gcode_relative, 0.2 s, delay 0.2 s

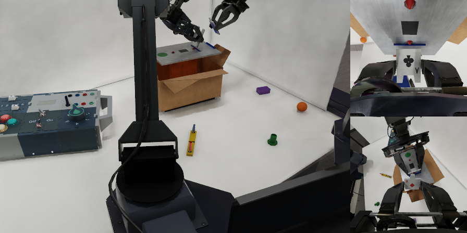R 492 -112 262, 2 72 -69, 96 -22 -19, 43. L 508 -41 226, 3 -77 -63, 100 5 -1, 43. Camera -395 415 586, 76 -33 -56, -39 -92 0

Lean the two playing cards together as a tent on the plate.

T1 G91 G1 X6.1 Y-3.1 Z-12.7 A1.3 B-4.2 C5.0 S32.6
T2 G91 G1 X0.2 Y0.3 Z-0.1 A0.0 B0.0 C0.0 S32.2
